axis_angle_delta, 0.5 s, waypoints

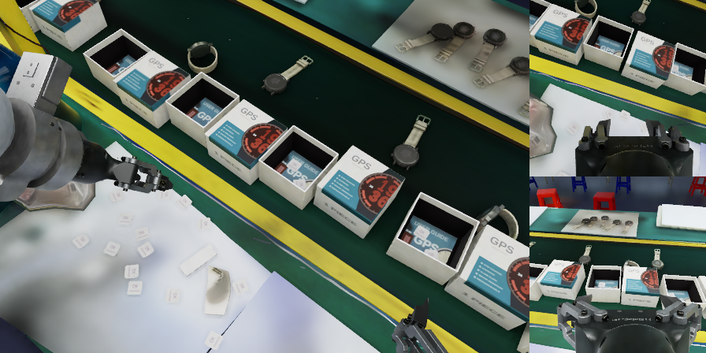R 432 -235 175, 82 9 -57, 11 -99 0, 102. L 376 198 107, 47 -5 -88, 26 -95 19, 55. Camera 216 -123 646, 41 31 -86, 60 -80 0

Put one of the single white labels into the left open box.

left position: -4.6 4.4 -6.8; rotation: -0.01 0.92 0.39 31.0; gripper: 3.7
